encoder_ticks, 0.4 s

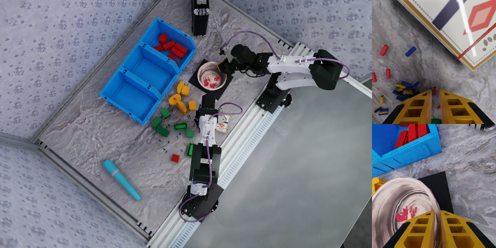R joints 12 60 19 -5 -2 24, 274 -237 65, 67 19 -72, -6 -95 -30, 6. L joints -60 104 62 -47 0 56, 159 40 18, -1 -1 -100, -91 42 0, 9. Camera 87 285 1290, 11 -16 -98, -79 -61 1
2187,2728,2270,1994,2022,2318,6,1364,3235,2755,1509,2045,2680,9

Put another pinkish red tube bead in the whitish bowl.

2187,2728,2270,1994,2022,2318,2,1362,3261,2766,1507,2041,2666,8
